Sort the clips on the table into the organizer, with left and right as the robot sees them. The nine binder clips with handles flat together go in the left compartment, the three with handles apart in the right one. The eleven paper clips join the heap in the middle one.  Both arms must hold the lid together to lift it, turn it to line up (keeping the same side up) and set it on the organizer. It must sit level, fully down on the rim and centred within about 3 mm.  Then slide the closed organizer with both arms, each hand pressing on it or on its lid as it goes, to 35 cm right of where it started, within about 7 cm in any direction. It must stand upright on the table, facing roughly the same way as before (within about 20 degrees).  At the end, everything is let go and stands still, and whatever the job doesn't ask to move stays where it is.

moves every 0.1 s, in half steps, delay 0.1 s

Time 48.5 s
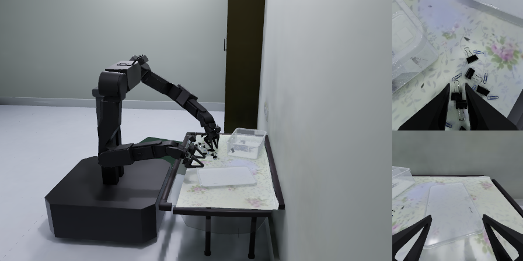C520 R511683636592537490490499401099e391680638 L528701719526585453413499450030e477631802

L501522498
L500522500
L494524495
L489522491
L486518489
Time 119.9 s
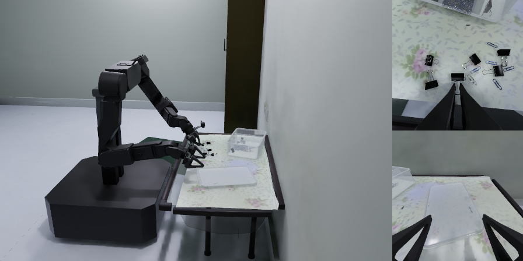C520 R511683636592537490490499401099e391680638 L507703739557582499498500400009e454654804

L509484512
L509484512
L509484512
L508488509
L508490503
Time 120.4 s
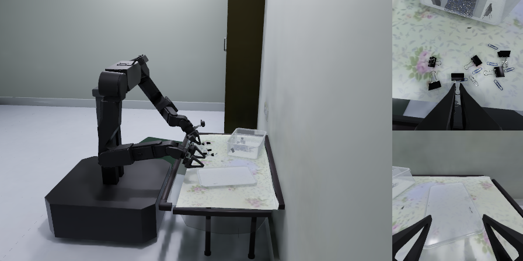C520 R511683636592537490490499401099e391680638 L507702740558581499498500400008e454654805

L504492501
L504494501
L504496501
L504498501
hold
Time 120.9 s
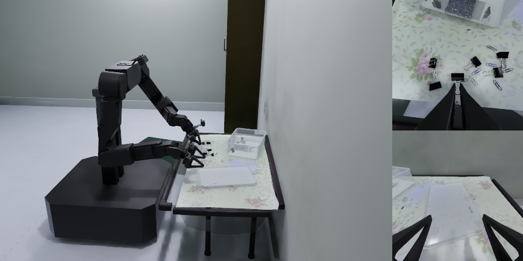C520 R511683636592537490490499401099e391680638 L507701740559581499498500400008e454653805

hold
L508488503
L513478506500502503500
L543452511499508507500
L562436516500512510500
L589420527501512506500
L595420529501512511500
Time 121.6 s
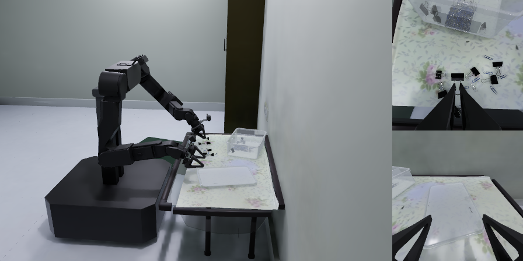C520 R511683636592537490490499401099e391680638 L516691742554584494490500401009e461644809

L586440533503508510500
L579456532503504505500e522464507
L563474530503504510500e516474502
L541486519499500507500
L551486522502500504500
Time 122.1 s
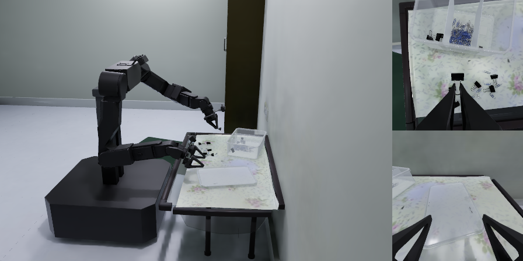C520 R511683636592537490490499401099e391680638 L534678747546588490479500402009e469631812

L558500523503506510500
L576498530504504511500
L557498522502500507500
L554502515499500507500
L554514502499508512500
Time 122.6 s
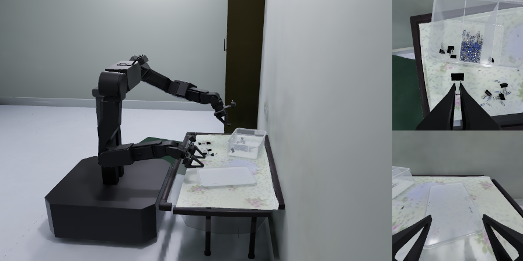C520 R511683636592537490490499401099e391680638 L548675754540591491474502403009e474625811

L575506511501506511500
L551506510501502508500
L550514511501500508500
L553524504501508511500
L560516504503504510500
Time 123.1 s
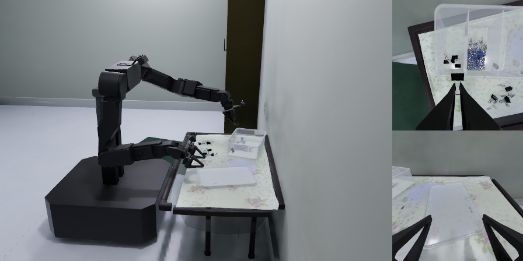C520 R511683636592537490490499401099e391680638 L562675757534593489466501406009e480621805

L553528501501500508500
L544552499501500508500
L529580490501500508500
L521584486501498506500
L507558491501498506500
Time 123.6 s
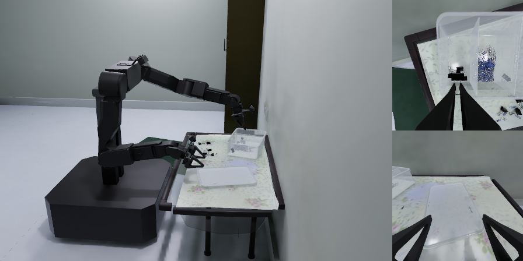C520 R511683636592537490490499401099e391680638 L574684758531594488463500407009e489619793

L503552492502498507500
L509554489
L504548485e512518453
L502530484e509514466
L498520483495496503514
